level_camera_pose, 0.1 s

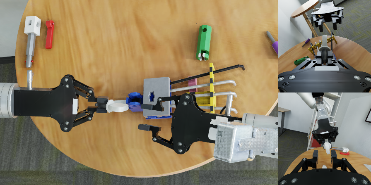R -158 580 152, -97 -2 22, 22 -28 93, 24. L -246 589 183, 94 33 -3, -18 45 -88, 9. Camera 715, -28 91 31, 96 29 0
R461645288403498522522472593024 L439647296594533497482545412009

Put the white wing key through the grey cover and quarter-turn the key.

R461645288403498522522472593023 L441647295596527492482539410000
